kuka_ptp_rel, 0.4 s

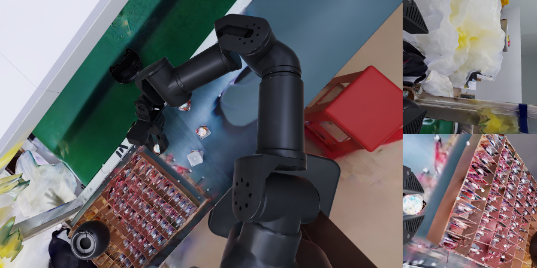R joints -34 -73 56 -107 -32 10 56, 381 -188 20, -3 67 -74, 100 2 -1, 34. L joints 3 13 35 -144 8 63 -43, 481 349 240, 94 -23 -25, -24 -97 -2, 108. Camera 94 -336 853, 16 6 -99, -96 -24 -17

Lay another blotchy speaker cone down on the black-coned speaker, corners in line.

R: PTP_REL {A1 2.36, A2 -12.53, A3 -0.83, A4 -11.86, A5 -7.07, A6 -0.71, A7 -5.56}
R: GRIP(0.0)
